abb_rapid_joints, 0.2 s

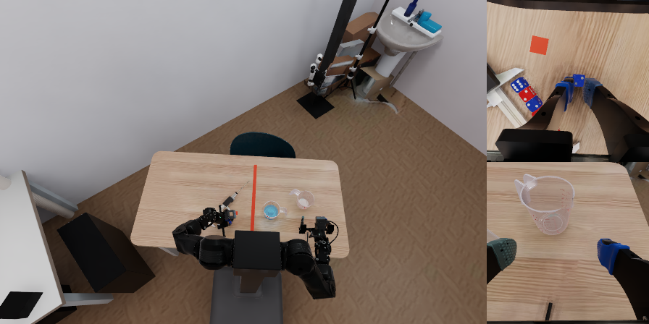R joints -26 35 12 79 29 14 15, 238 -304 101, 87 3 -49, 3 -100 1, 95. L joints -29 -43 69 69 -18 -34 9, 217 133 16, 10 -44 -89, -97 -23 0, 13. Camera -121 39 1347, 47 2 -88, 5 -100 0
T_ROB_R: MoveAbsJ [-26.0,35.0,12.1,78.9,29.5,14.4,14.7], vmax, fine, tool0;
T_ROB_R: g_MoveTo 94.9;
T_ROB_L: MoveAbsJ [-29.5,-43.2,68.8,68.6,-18.2,-34.4,9.2], vmax, fine, tool0;
T_ROB_L: g_MoveTo 13.2;

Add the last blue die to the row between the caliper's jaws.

T_ROB_R: g_MoveTo 95.0;
T_ROB_L: MoveAbsJ [-29.5,-43.2,68.8,68.5,-18.1,-34.4,9.2], vmax, fine, tool0;
T_ROB_L: g_MoveTo 8.4;
